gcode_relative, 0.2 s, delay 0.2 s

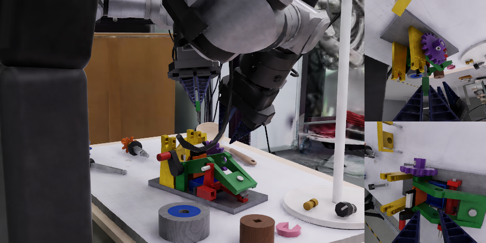R 316 -37 137, -1 59 -80, 37 -74 -56, 29. L 343 132 175, -23 -57 -79, 89 -45 7, 9. Camera -261 -909 385, 47 86 -21, 88 -48 0

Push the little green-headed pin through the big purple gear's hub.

T1 G91 G1 X0.0 Y0.0 Z0.0 A0.0 B0.0 C0.0 S29.6
T2 G91 G1 X8.1 Y-5.4 Z-2.4 A-1.1 B-4.2 C-6.4 S0.0
